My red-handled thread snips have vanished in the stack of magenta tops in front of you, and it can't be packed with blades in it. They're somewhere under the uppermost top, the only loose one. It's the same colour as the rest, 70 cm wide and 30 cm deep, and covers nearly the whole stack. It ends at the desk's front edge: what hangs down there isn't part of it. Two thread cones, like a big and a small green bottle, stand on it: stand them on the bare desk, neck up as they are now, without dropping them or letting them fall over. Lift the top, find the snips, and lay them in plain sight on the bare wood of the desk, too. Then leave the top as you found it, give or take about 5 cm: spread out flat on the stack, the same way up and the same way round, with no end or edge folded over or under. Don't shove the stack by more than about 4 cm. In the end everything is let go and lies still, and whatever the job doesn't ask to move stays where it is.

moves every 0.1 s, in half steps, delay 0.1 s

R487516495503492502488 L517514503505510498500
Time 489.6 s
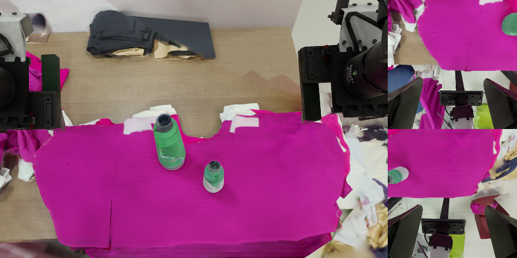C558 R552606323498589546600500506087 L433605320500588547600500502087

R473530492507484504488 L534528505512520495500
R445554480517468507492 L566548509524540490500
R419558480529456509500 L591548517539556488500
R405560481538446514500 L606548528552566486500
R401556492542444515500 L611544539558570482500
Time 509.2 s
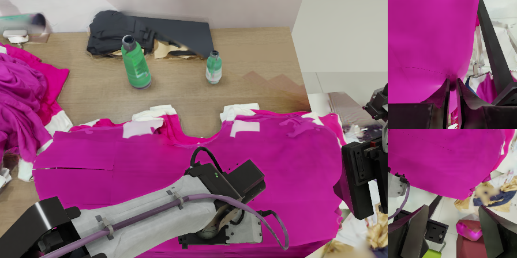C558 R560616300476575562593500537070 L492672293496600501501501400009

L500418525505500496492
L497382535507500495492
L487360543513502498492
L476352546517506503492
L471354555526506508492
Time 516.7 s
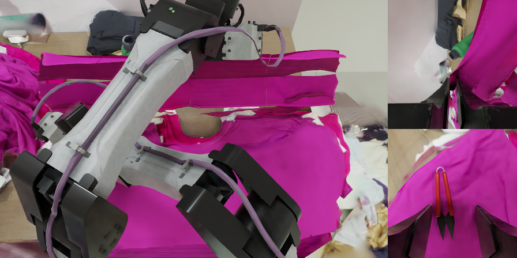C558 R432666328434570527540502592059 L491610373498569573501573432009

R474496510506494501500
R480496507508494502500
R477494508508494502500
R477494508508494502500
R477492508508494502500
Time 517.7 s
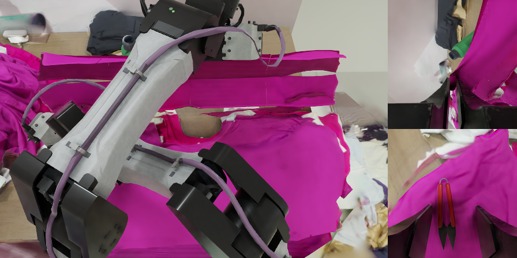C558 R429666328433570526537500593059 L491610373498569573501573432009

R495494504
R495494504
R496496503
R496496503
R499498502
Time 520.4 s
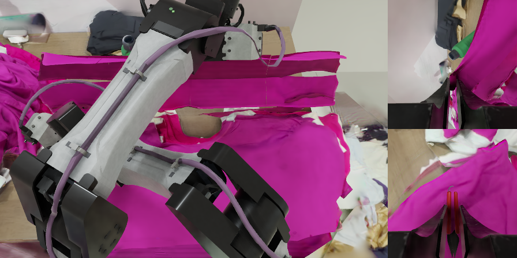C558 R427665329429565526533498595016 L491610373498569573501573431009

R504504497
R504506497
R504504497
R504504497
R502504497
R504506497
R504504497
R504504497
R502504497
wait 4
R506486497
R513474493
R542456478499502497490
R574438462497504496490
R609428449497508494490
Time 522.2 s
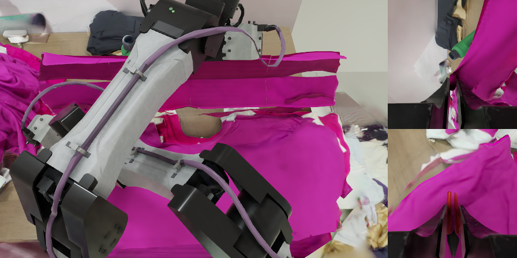C558 R430665326430567525532499595016 L491610373498569573501573431009

R618418449499510497490
R630416461502522501490
R642422472503532502490
R657434483504544500490
R664442489504552500490
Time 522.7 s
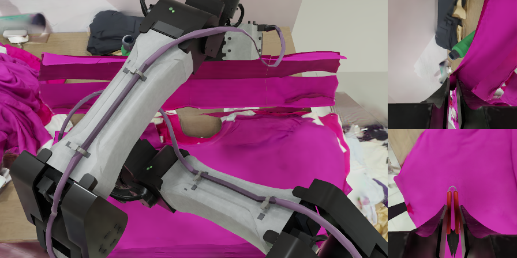C558 R455656313434570527539501592016 L491610373498569573501573431009

R670446495504556497490
R673446494504558497490
R675444495504560497490
R677444492502560497490
R678440490500560496490
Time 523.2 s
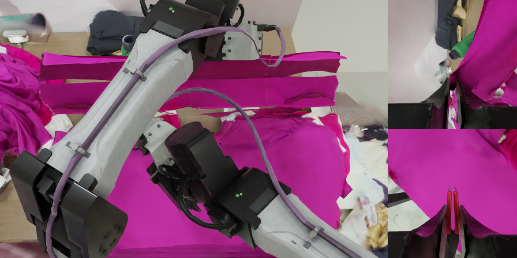C558 R488646310446569547566501575016 L491610373498569573501573431009

R678440485500560496490
R676438482498560495490 L500504479494500499492
R670430479500558496490 L499508456488500500492
R665416480503552495490 L499514412479500500492
R657406478505546496490 L499518375472500500492
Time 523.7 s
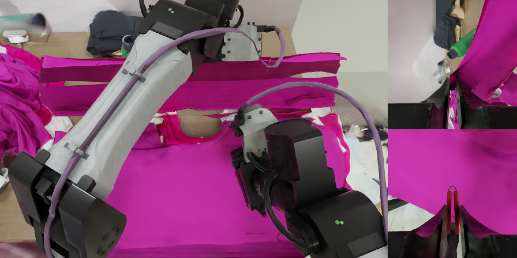C558 R523636310471570565592500540016 L491611371498570572502572430009

R650406474506542497490 L501520351467502502492
R642410472505536498490 L499524346462500502492
R623418473505528498490 L494538347460498503492
R606426479504522497490 L491550348457496503492
R566442484504510497490 L489570349449496506492
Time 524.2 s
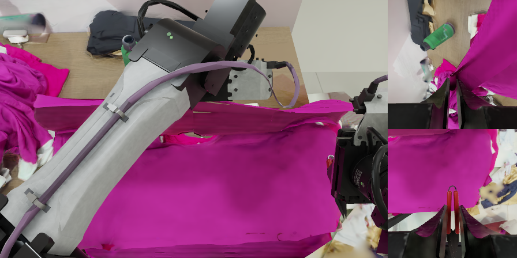C558 R558621307501569572600500499016 L493612345501580560501560420009

R539450488506502497490 L489582352442496504492
R509464512507496495490 L491596357438496504492
R492470535508494493490 L490604359435496505492
R486476577508494493490 L490612366440496505492
R492476612510500490490 L492612372447496505492
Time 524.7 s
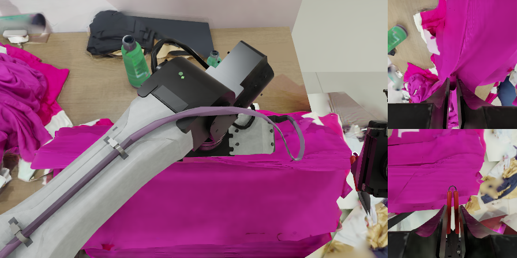C558 R563620308499572570600503498016 L493627322501594534501534406009

R502474634513508489490 L492614383452498503492
R510470646516514488490 L495614399460498503492
R513468648521518487490 L498616418467496502492
R511464651524518486490 L501614429472496500492
R509470652525516489490 L504604445481496501492
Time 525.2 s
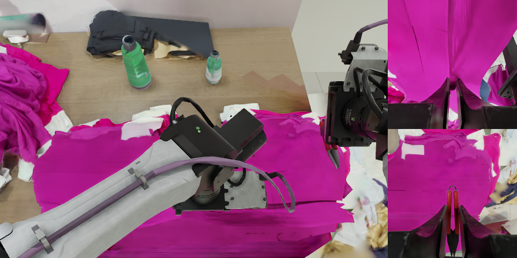C558 R558627331496576565600504503016 L491650303499600510501510400009

R507478651524514490490 L504596456488496500492
R503484649524514490490 L504582468494496499492
R501486650524512490490 L505574475494498499492
R498488650524512490490 L504554481
R497488652523510492490 L504540484495498502492
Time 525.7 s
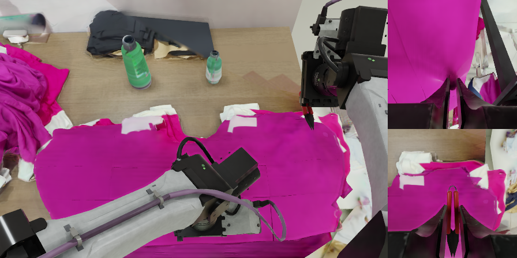C558 R555636356498576565600502501016 L491666296500600506502506400009

R497490652523510492490 L501528482494498503491
R495492651522510494490 L496522482490500506492
R495496648522510494490 L490518481489500508536
R493498647519510495490 L488518480488500509536
R494510637519510495490 L488518480488500509529
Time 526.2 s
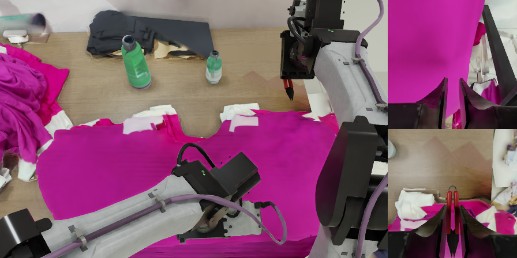C558 R552646382499575566600501501016 L493668297503600509503509400029

R496524626519508495490 L485516478487500511500
R501542599516508495490 L485494478492492507500
R505548590516508495490 L484470480496482503500
R508552580516508495490 L479426488504464493540
R508550580519508495490 L478384499514450483540
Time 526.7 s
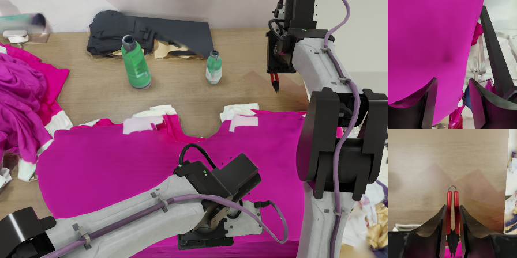C558 R550663398499576565600501500016 L493669295502600507508506400052

R506536567522508494490 L457362524524438474526
R504526558522508494490 L428366542526430474500
R505508549522506494490 L395386551523428476500
R506512538519506495490 L385396554522430478500
R508516527514506496490 L387398558523432479500
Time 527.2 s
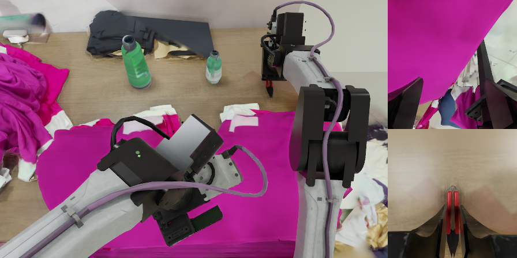C558 R550675404500574567600501500016 L485648301515596522543514411086

R506516522511506497490 L391394558527436476500
R506506522509506496490 L398394559528438475500
R507502520509506496490 L401394557527438472500
R506502517506506497490 L403392558528440470500
R507504516506506497490 L405390559531440469500
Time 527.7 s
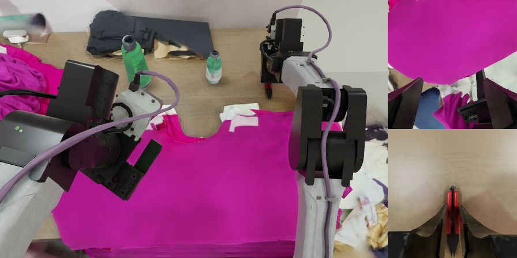C558 R550678406500572570600500500016 L460631314512589544581517444086

R507504513506506497530 L409396559529442468500
R507504513505506496530 L413402561527444469500
R507504513505506496523 L426416557523450472500
R507498516506506497500 L438426550521456475500
R507474508505506496500 L458442534517470482500
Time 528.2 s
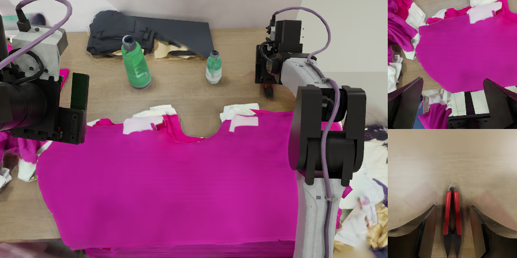C558 R550678406501571570600500499045 L438611327503577563599506489086

R504452500504506497500 L472454525515478486500
R501410489 L485468514511488492500
R500366479 L491474511509492496500
R500326463501504498540 L494478510508496498500
R503290458505504498540 L494478510508496498500
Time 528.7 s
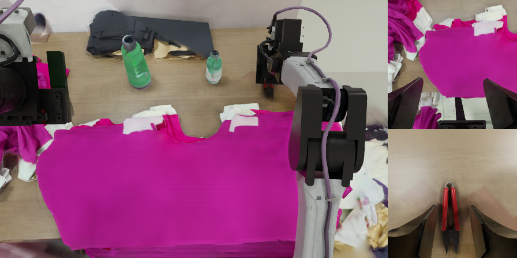C558 R551676404503573568600499497052 L434607329501575567600499500086

R510278430507504499527 L492478509507498499500
R516292399505502498500 L492476509509498500500
R524320367 L493480508507498499500
R530350349496504500500 L497488505
R537372344493504501500 L498494503
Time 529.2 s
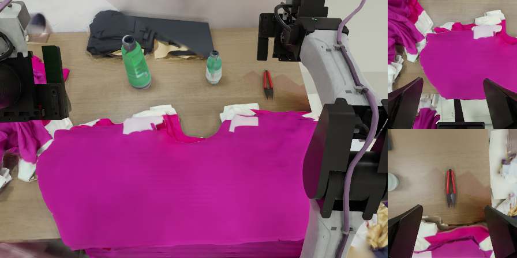C558 R551642392504569572600499495086 L433605330500573568600498501086

R538380347493502501500 L499496502
R530396361491500500500
R520408374493496501500
R508434399493494501500
R504452420493494501500
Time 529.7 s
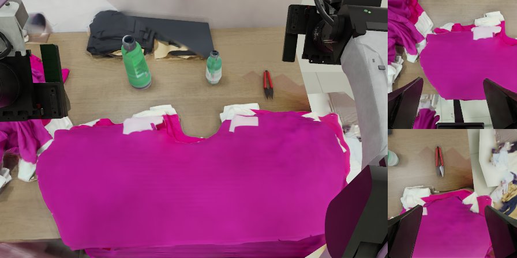C558 R558621370508570571599499490086 L433605330500573569600498501086

R500468443495494502500
R499476456496494500500
R499474465500494500500
R500470468501494498500
R501470470503494499500
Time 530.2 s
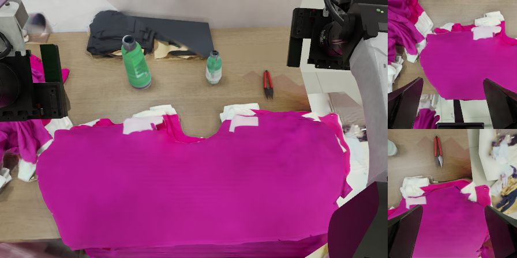C558 R558620365508573568599499490086 L433605330500573569600498501086

R501468470503494499500
R500470475
R498480483
R498494492
R498504499
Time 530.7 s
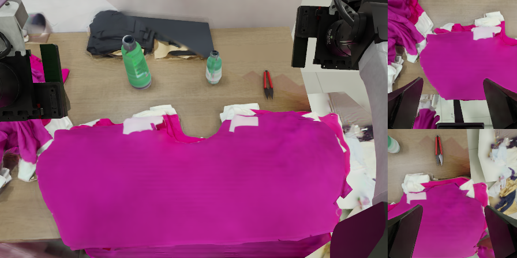C558 R558616362507571570600498492086 L433605330500573569600498501086

R499506502
R501506503
R501504503
R503504504
R501504503
R501504503
R501504503
R501504503
R501504503
R501504503
R501504503
R501504503
R501504503
R501504503
R501504503
R501504503
R501502503
R501502503
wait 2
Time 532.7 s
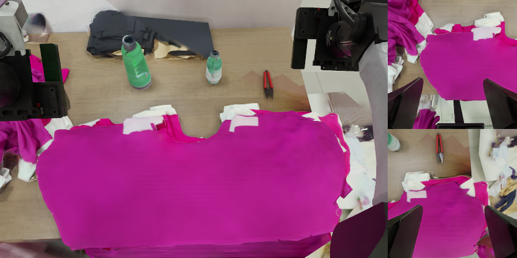C558 R558616361506572569600499493086 L433605330500572569600498501086

hold
hold
hold
hold
hold
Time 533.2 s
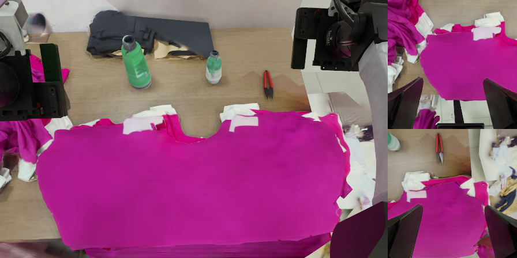C558 R558616361506572569600499493086 L433605330500572569600498501086

done
